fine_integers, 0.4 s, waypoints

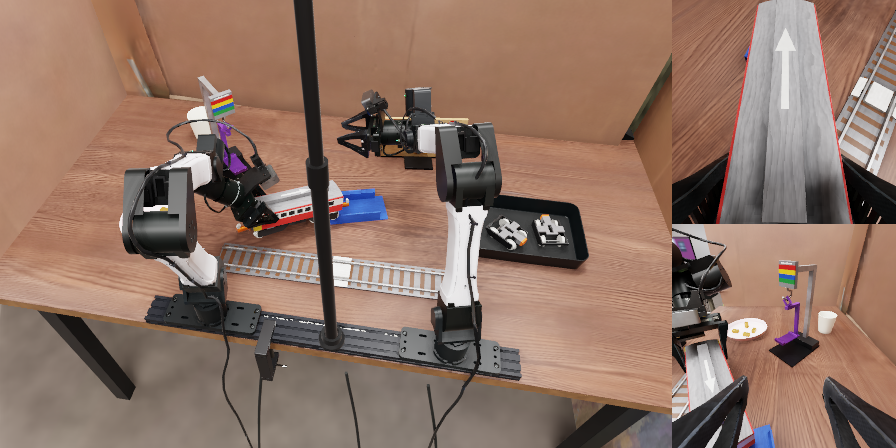R 415 35 219, 1 99 -14, 100 0 0, 54. L 247 187 107, 36 -60 -71, -83 -56 5, 69. Camera -472 -96 919, 65 11 -75, 17 -99 0
41515,3481,21931,-13153,-13119,-11443,5405,24711,18652,10746,22987,-12001,9042,6865

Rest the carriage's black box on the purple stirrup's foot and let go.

41511,3468,21923,-13142,-13128,-11449,5418,27548,23827,14019,22741,-11355,11165,2724
